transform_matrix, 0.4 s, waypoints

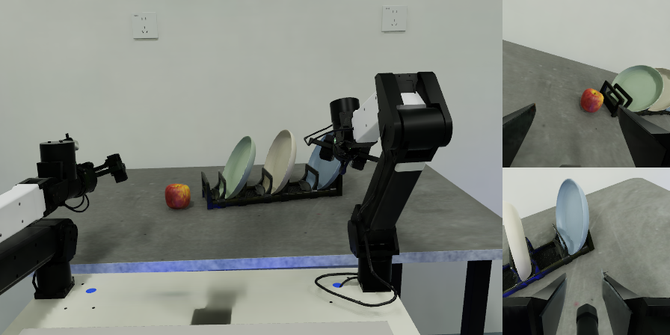R 331 -293 165, 89 -8 -45, -21 -94 -26, 34. L 237 261 167, 97 -19 -12, -14 -93 33, 88. Camera -827 -90 467, 96 2 -27, 1 -100 -3
right matrix: 0.403 -0.213 0.890 0.331 -0.329 -0.941 -0.076 -0.293 0.854 -0.262 -0.449 0.165; gripper: 0.034
left matrix: 0.178 -0.141 0.974 0.237 0.302 -0.934 -0.191 0.261 0.937 0.328 -0.124 0.167; gripper: 0.088

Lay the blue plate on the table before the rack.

right matrix: 0.671 -0.385 0.634 0.460 -0.183 -0.914 -0.361 -0.305 0.719 0.126 -0.684 0.189
